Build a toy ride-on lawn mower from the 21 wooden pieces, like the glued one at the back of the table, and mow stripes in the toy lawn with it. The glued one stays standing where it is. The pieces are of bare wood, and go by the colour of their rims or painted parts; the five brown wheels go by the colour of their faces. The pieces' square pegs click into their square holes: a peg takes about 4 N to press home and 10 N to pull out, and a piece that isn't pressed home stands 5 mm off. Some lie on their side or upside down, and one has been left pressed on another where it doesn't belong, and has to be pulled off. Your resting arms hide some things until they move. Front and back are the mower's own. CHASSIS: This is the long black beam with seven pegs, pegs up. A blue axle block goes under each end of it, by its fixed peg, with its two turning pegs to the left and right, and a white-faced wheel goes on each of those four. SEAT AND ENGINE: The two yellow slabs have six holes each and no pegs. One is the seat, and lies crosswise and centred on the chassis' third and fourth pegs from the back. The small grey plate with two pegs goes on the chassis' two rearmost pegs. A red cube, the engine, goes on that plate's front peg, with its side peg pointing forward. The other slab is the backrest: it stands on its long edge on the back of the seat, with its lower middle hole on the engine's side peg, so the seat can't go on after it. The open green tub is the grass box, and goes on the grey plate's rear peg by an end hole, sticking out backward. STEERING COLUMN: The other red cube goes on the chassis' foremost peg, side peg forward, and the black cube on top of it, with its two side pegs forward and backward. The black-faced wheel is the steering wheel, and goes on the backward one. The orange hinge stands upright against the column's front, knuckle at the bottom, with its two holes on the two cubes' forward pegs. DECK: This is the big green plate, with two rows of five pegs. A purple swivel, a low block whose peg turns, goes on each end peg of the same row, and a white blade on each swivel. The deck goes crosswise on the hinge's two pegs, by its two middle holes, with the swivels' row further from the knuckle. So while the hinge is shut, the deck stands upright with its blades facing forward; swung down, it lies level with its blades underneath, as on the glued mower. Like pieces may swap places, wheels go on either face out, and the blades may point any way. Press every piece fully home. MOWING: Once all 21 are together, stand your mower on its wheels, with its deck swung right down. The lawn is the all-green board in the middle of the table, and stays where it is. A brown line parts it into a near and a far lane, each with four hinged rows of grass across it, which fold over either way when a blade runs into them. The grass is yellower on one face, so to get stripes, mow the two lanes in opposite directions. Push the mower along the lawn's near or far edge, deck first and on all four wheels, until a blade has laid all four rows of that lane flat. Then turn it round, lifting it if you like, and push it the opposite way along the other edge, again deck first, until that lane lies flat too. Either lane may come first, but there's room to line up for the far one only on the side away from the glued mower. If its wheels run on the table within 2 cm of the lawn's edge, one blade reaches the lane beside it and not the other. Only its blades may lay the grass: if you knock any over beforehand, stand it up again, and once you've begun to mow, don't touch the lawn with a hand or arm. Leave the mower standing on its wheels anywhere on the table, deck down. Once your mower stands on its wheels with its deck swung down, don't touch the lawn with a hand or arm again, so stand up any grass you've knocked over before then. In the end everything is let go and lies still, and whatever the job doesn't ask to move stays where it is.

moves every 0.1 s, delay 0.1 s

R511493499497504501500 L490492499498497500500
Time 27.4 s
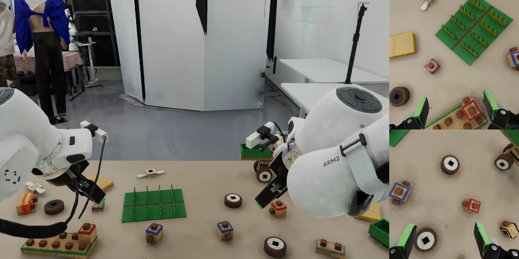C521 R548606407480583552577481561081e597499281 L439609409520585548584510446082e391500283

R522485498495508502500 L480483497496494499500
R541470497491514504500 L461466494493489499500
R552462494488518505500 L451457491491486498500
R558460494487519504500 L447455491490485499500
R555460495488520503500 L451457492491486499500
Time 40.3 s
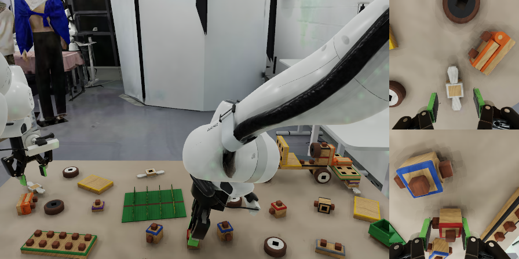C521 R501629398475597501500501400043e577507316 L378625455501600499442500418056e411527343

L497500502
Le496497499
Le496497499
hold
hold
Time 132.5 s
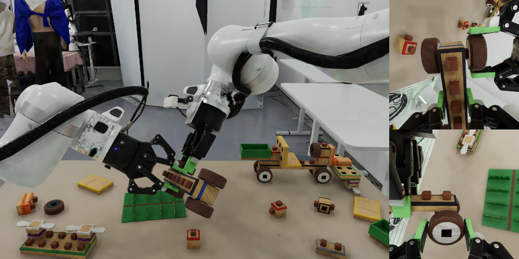C521 R495591411456576452471538588052e591523345 L495588394586550500543425550032e399501297

R497505497 L501499501
R497506497 L501499501
R496507496
R496507496
R495507495 L501498501
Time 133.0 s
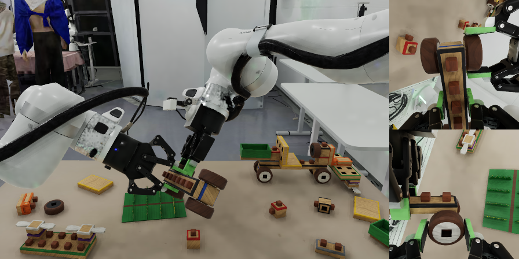C521 R494593410456576453471538588052e591523344 L495589394586551500544425550032e399501297

R496506496 L501496502
R497505496 L501495503
R500500500 L502495503
L502495503
L501496502
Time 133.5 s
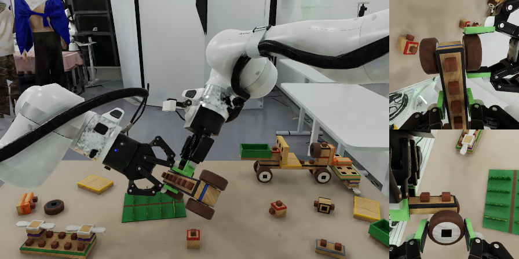C521 R494593411456576453472538588052e591523344 L496589394586551500544425550032e399501297

R499504498
R498504498
R499504498
R499504498
R499504498500500500516
R499504498500500500516
R502500500500500499516
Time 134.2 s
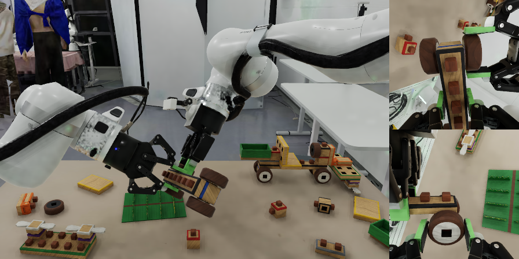C521 R494593411456576453472538588055e591523344 L496588395587550501543425550032e399501297

R504493504500500499510 L499504498
R521487512499505496500 L498509495497500503490
R535488513497509492500 L500507496496499504490
R551500510496516486500 L502513491490494511490
R557511505495522482500 L503520487486490518490
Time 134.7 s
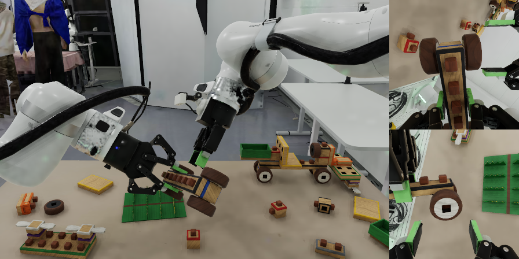C521 R505590415458579455485543589068e593521342 L496589394585553500545430555032e399501297

R560521501495525481513 L504524482484486523490
R560521502496526481513 L502524482484484523490
R560520503497527482510 L500526482485482524490
R560519503498527482500 L501524484487482523490
R534512501499515490500 L501516491492488515490
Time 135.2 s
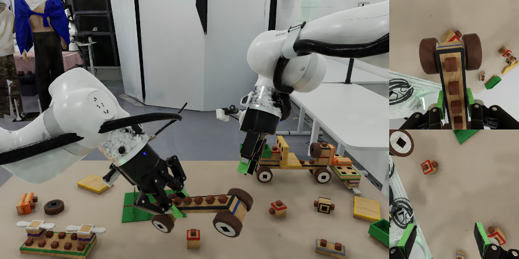C521 R536599417468588466542545579081e597512331 L497601385559581499545468583032e401501295

R534512501499516491500 L502517490493486516490
R545516504499524487500 L501520489492483518490
R541512502500516490500 L502517489495487516490
R537511501500516491500 L504515490496485516490
R543514503500525488500 L499520487494480520490
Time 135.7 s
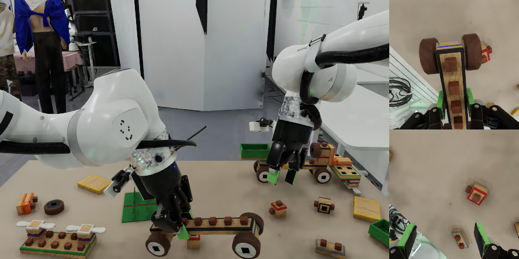C521 R557606418475593474573536559081e598508324 L498610379535594500527490596032e406502298

R566521504501530486500 L502525483495479522490
R564521503502530487500 L506523488497482518490
R558520504503529487500 L500521495499490511490
R559519503503530488500 L500518498500496506490
R562520503504531490500 L501513499
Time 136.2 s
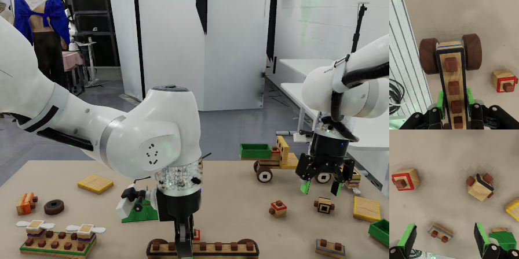C521 R591617420488598488599513505081e601506319 L499622373507600498500502600032e411505305

R562519504504530490500 L501511500
R557519503505528491500 L501506500
R553517503505527492500 L500504500
R537512503504519495500
R522507502503511497500
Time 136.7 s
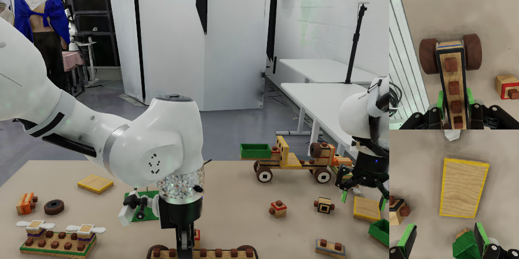C521 R619627421498600499590501457081e604505318 L499624373506600498500502600032e413505307

R506501503501504498500
R502500501
hold
hold
R502499501
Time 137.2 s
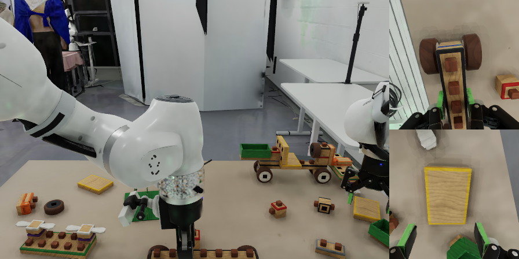C521 R621627422500600500589500454081e605506319 L499625373506600499500501600032e413505307

hold
hold
hold
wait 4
R500510500 L500500500500500500522
R500520500 L500500500500500500522
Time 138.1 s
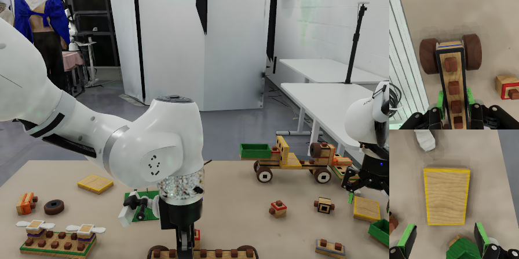C521 R621627422500600500589500454081e605506319 L499625373506600499500501600032e413505307

R500523501 L500493500500500500522
R500517501 L499485501500500500514
R500505500501500500460 L498476500500500500505
R500501500501500500460 L497473499
R500500500501500500460 L498484499
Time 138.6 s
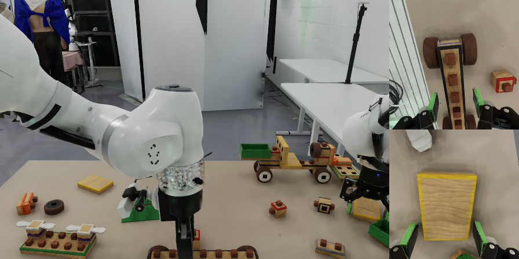C521 R621635422500600500589500454073e607508323 L499619373506600500500500600054e411505305

R500500499501500500460 L499495499
R500500499501500500460
R500500499501500500460
R500500499500500500460 L500498500
hold
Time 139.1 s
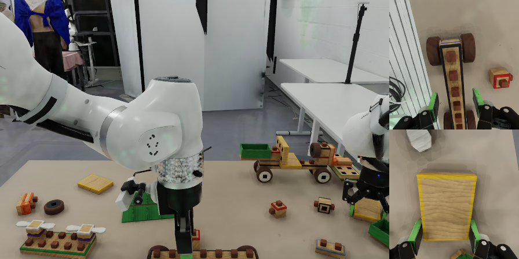C521 R621635422500600500589500454064e606508322 L498616373506600499500501600054e410504303

hold
hold
hold
R495490499 L494495508500502500528
R490481498500498500490 L488491517500504500528
R473465497500495500490 L474490535501507501524
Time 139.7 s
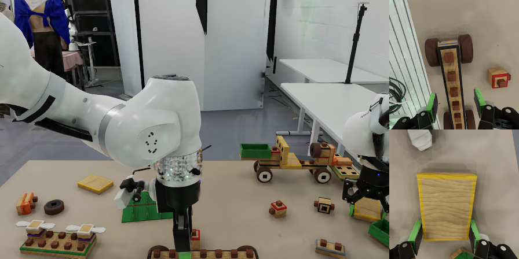C521 R620633422500600500589500455064e605507321 L497615375506600499502501600062e410504304

R460457495500493500490 L466492545501510502515
R450459490500492500490 L459500552501509502506
R448466485500492500490 L460505552500508501500
R445480479500493500490 L460508551500508501500
R442486475500494500490 L459507552500508501500
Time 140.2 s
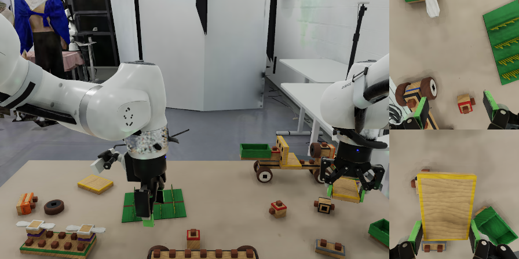C521 R594613416500600501595500469064e597501306 L475614401505600500519500598082e408506312

R441490472500494500490 L459507552500508502500
R441489472500494500490 L459510552500508502500
R441489473500494500490 L460511552501508501500
R441489473500494500490 L459510552501507501500
R442490472501494500490 L459510552500507501500
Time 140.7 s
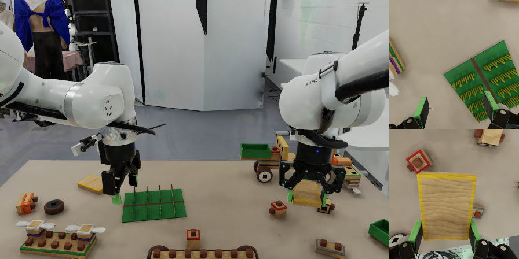C521 R563608401500600500598500481064e590499293 L452619428503600500532499595082e407512326

R442490472501494500490 L460510551500508502500
R442495471500494499490 L460511552500508502500
R442499470500495499490 L459510552500507502500
R443504469500495500490 L460509550500506501500
R443507468500496501490 L463509547500506501500
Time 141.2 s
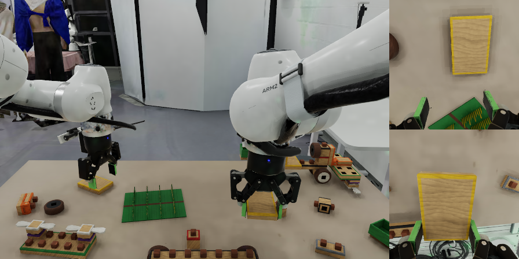C521 R536606386501600501600500491064e586499287 L432624451501600500544500590082e405522340

R444509468500496500490 L476506532500505501500
R444510468501496500490 L488503519499503501500
R448511472501496500490 L498501507
R454513475500497500490 L498500502
R471513487
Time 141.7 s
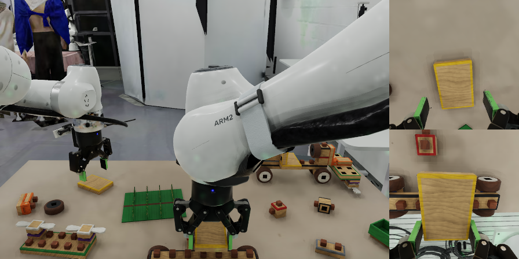C521 R508611368500600501600500499064e583500287 L423626463500600499549500587082e403531349

R485512496500499500490
R497505502
R498501500
R499499501
hold
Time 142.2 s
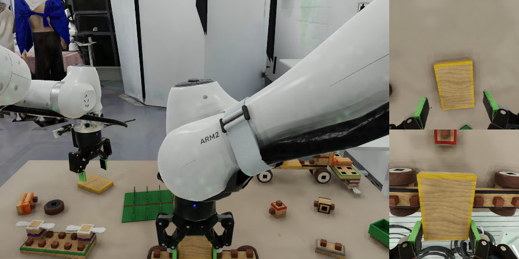C521 R502615365500600500600500500064e582500292 L422626463500600499549501587082e403531349

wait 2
R499501501
R500503501
R500504501
R500505500
R500505500
R500505500
